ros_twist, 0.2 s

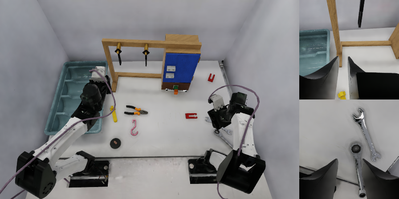R 196 -364 117, 39 13 -91, 46 -89 7, 43. L 365 200 287, 99 -9 -6, -9 -100 0, 17. Camera -167 10 942, 53 -2 -85, -2 -100 1

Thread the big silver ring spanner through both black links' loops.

right_twist: {linear: {x: -0.067, y: -0.105, z: -0.052}, angular: {x: -0.11, y: 0.42, z: 0.13}}
right_gripper: {position: 0.044}
left_twist: {linear: {x: 0.000, y: 0.000, z: 0.000}, angular: {x: 0.00, y: 0.00, z: 0.00}}
left_gripper: {position: 0.017}
